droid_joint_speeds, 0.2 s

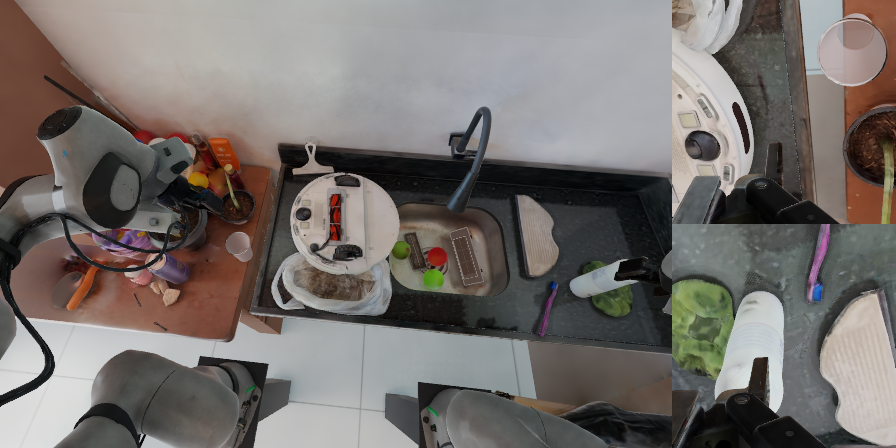R joints -13 -32 -31 -145 -15 127 -15, 311 -612 287, 16 -6 -98, 33 94 0, 75. L joints -14 -36 27 -148 3 121 11, 385 363 291, 12 -21 -97, 8 98 -20, 75. Camera 66 18 949, 44 5 -90, 10 -99 0

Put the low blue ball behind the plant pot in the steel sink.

[0.00, 0.00, 0.00, 0.00, 0.00, 0.00, 0.00, 0.14, -0.05, 0.61, 0.61, 0.72, -0.15, -0.25, 0.56, 0.14]
